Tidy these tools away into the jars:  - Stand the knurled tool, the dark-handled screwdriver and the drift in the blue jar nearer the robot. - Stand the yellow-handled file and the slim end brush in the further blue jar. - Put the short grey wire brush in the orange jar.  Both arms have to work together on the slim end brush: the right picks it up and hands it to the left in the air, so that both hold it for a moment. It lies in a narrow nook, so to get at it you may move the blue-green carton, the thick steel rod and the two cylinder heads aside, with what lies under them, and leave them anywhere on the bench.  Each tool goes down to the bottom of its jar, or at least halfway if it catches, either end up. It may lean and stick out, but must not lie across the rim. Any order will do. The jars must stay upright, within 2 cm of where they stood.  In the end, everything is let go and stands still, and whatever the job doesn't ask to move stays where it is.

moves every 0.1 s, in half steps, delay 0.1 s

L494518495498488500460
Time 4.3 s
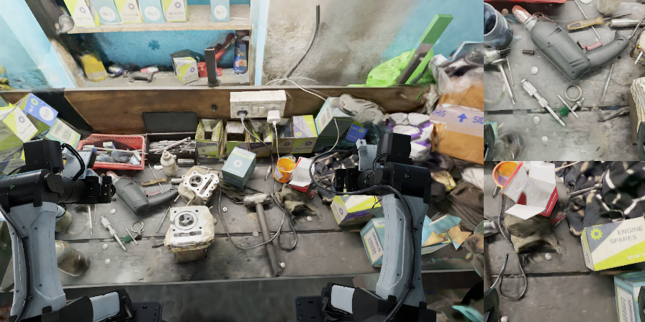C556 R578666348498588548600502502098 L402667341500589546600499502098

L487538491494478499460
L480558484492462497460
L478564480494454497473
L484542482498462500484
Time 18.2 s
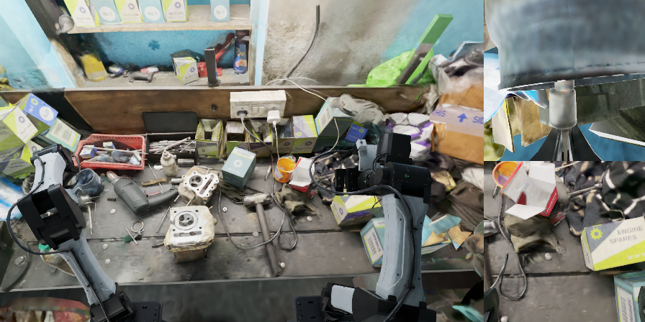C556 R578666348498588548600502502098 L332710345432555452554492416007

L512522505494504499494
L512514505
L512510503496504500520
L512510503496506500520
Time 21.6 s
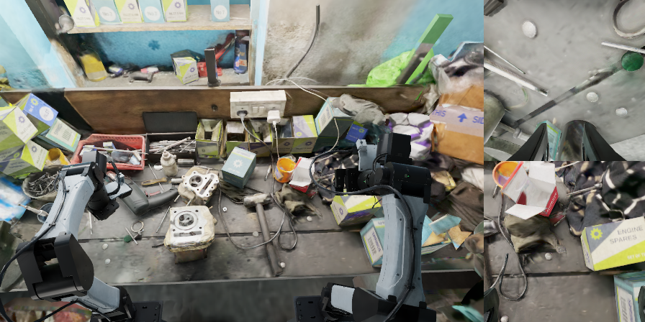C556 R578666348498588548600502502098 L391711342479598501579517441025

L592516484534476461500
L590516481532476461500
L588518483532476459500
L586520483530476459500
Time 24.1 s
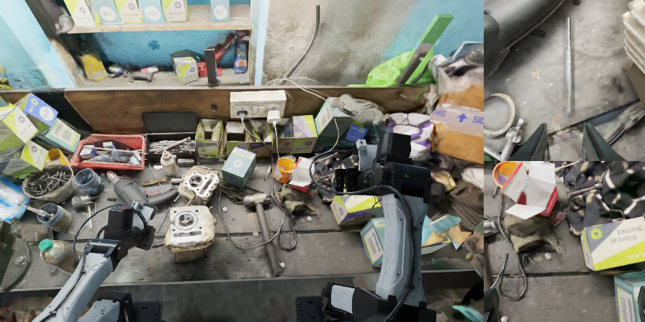C556 R578666348498588548600502502098 L425726336516583553595501470025

hold
hold
hold
hold
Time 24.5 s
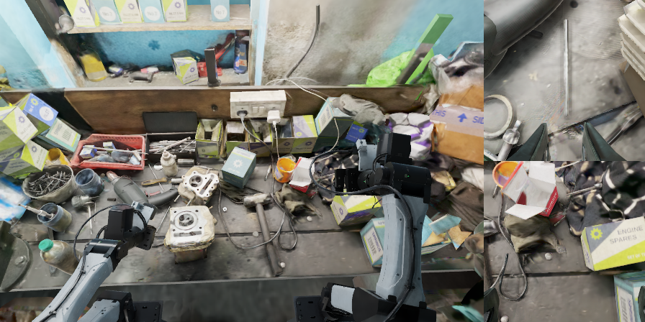C556 R578666348498588548600502502098 L425725336517583554595500470025

L498526502496500500500
L498548502492500497500
L499566494486502495500
L497550490488502497500
L504532502496502498500
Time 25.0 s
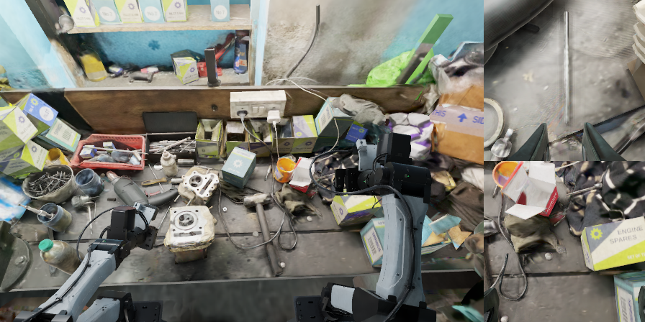C556 R578666348498588548600502502098 L426732337519583552596497471025

L508522515502504500500
L508524515500504500500
L507528507
L508526503
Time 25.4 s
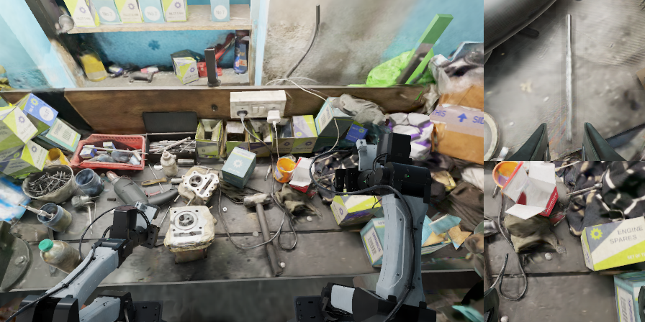C556 R578666348498588548600502502098 L426734341520582554595497470025

L508522501
L506522501
L506522501
L504520498
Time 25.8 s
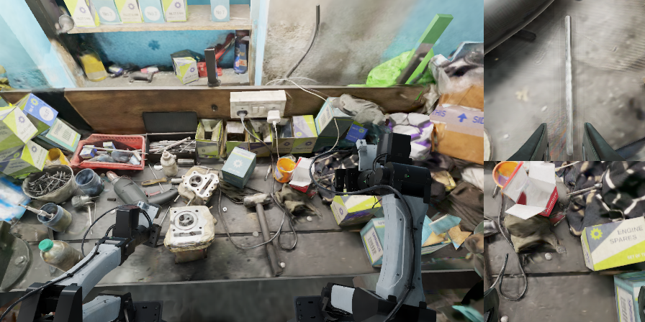C556 R578666348498588548600502502098 L427737342520582554595497470025

L504518496
L504516498
L504514496
L505514494
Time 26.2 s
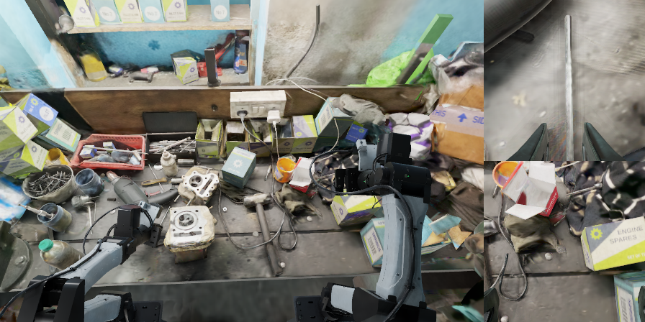C556 R578666348498588548600502502098 L427738343520582554595496469025

L503510494
L503510494
L501510494
L501510494
L500508496
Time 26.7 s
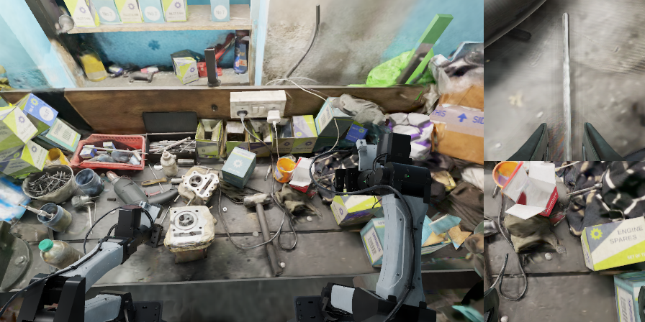C556 R578666348498588548600502502098 L428739343521582553595496469025

L500506496
L500506496
L498506496
L498504496
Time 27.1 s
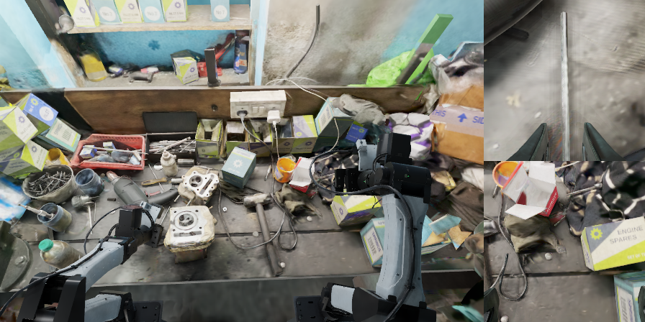C556 R578666348498588548600502502098 L428739343521582553595496469025

L498504496
L498504496
L498504496
L498504496
L498504496
L498504496
L498504498
L498504498
L498504498500500500485
L498506498500500500485
L500506496498500500482
L503506494498500500489
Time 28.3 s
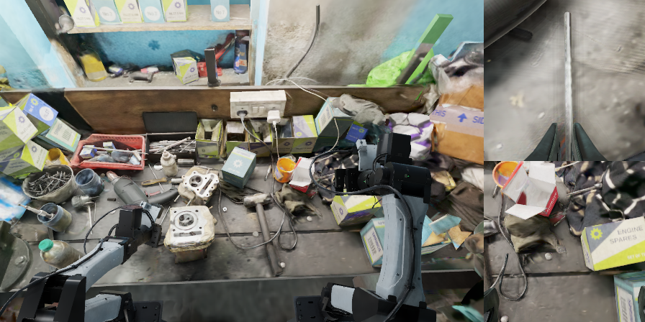C556 R578666348498588548600502502098 L427739343519582553595497469011

L503504494
L503504494
L503504494
L502476498504502498497
L500448502510502497497
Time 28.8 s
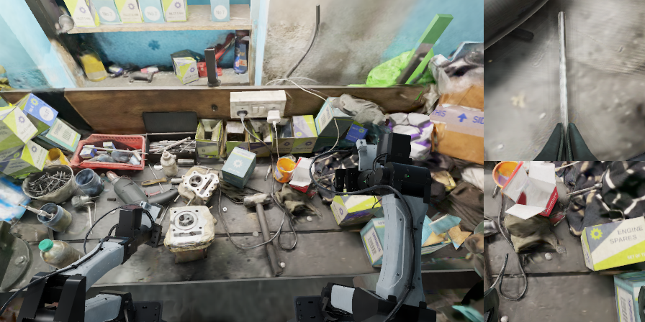C556 R578666348498588548600502502098 L427739343519582554595498470004

L486418501512506505497
L471396507517510512497
L450376521514514524497
L433368529509518531497
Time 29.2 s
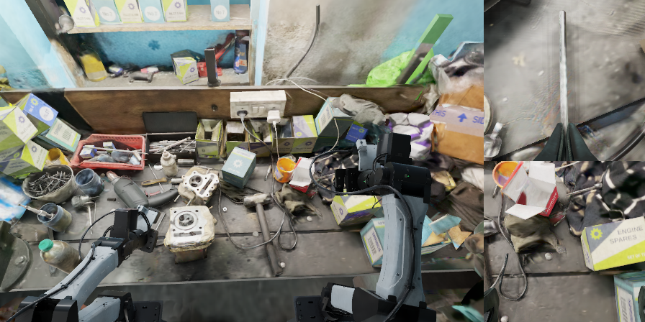C556 R578666348498588548600502502098 L424734335517588545595499468004

L422374532500520536497
L416384531498522538497
L414398533496524540497
L410406531492524541497
